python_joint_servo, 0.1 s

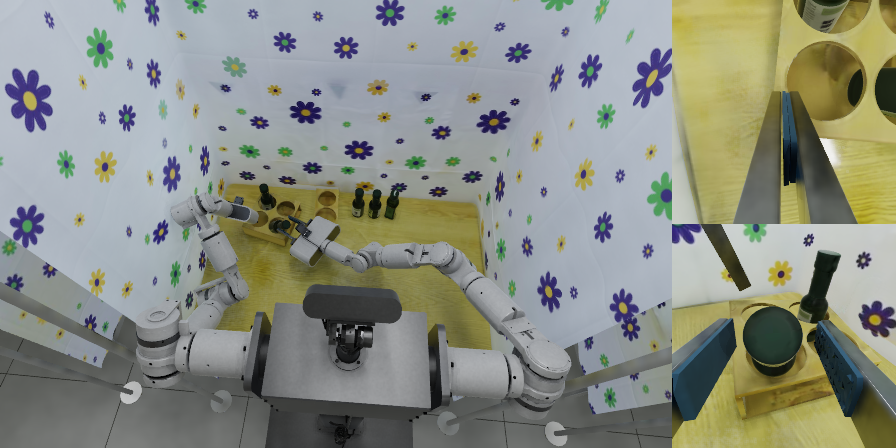R joints -29 113 131 40 -52 -30 -27, 503 230 127, 53 80 -27, 84 -53 10, 51. L joints 39 94 63 88 12 -111 -143, 538 386 103, 41 -7 -91, -18 -98 0, 0. Camera -172 13 1298, 51 3 -86, 7 -100 0
right.servo_j([-0.506, 1.965, 2.283, 0.704, -0.903, -0.532, -0.471])
right.gripper.move(0.051)
left.servo_j([0.689, 1.644, 1.094, 1.539, 0.213, -1.945, -2.489])
left.gripper.move(0.000)

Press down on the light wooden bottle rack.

right.servo_j([-0.533, 1.968, 2.320, 0.686, -0.929, -0.516, -0.493])
right.gripper.move(0.052)
left.servo_j([0.714, 1.646, 1.090, 1.519, 0.203, -1.908, -2.488])
